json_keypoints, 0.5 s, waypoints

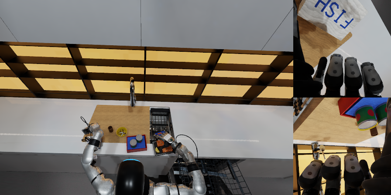R 292 -144 167, 8 62 -78, -77 -46 -44, 75, tips -15 -49 142, -16 -145 143, 3 -82 91, 19 -84 92, 32 -91 84. L 349 337 140, -10 -15 -98, 49 85 -18, 77, tips -13 54 140, -13 152 139, 6 89 85, 19 95 85, 32 100 78. Camera -66 -42 963, 71 -1 -71, 1 -100 3
{"right": {"points": [282.0, -217.9, 261.2, 328.6, -122.2, 188.1, 255.0, -165.6, 146.3], "thumb": [-14.8, -48.7, 141.8], "index": [-16.2, -144.6, 142.8], "middle": [3.4, -82.5, 91.3], "ring": [18.7, -84.1, 91.8], "little": [31.9, -91.1, 84.5]}, "left": {"points": [361.1, 355.3, 258.5, 373.2, 378.9, 131.8, 325.5, 295.9, 149.1], "thumb": [-12.5, 54.4, 139.7], "index": [-13.1, 152.1, 139.3], "middle": [5.9, 88.8, 85.3], "ring": [18.9, 95.1, 84.5], "little": [32.4, 100.1, 78.4]}}

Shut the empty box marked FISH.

{"done": true}
